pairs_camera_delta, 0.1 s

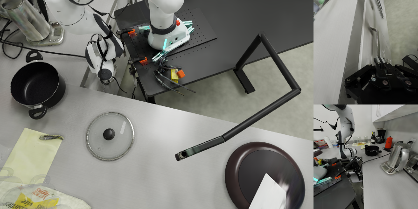R -320 -318 1249, -22 -52 83, 85 32 42, 5. Camera 1005, 0 -33 -95

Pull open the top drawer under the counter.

position x=+56 y=+15 z=+1 rotation rx=-6.6 ry=+13.1 rz=-3.3 grip=-5
